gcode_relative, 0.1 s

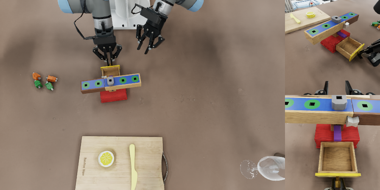R 354 -91 32, 50 6 -87, 11 -99 0, 13. L 317 64 88, 54 -42 -73, -61 -79 0, 38. Camera 848 10 803, -39 5 -92, 5 100 4

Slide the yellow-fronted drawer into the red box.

T1 G91 G1 X0.6 Y0.1 Z0.0 A0.0 B0.0 C0.0 S0.0
T2 G91 G1 X0.0 Y0.0 Z0.0 A0.0 B0.0 C0.0 S37.3
